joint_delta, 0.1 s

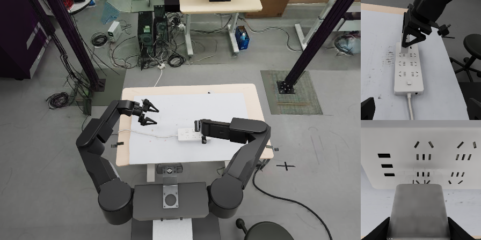R joints -76 37 105 -99 65 60 -23, 486 -191 94, 39 0 -92, 1 100 0, 48. L joints 66 -31 -72 55 81 -75 -32, 490 81 234, -17 -90 -40, -98 11 17, 85. Camera -133 -23 1326, 48 -3 -88, -5 -100 1

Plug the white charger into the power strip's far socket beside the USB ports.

R499495502500500500497455 L500500500500500500500501
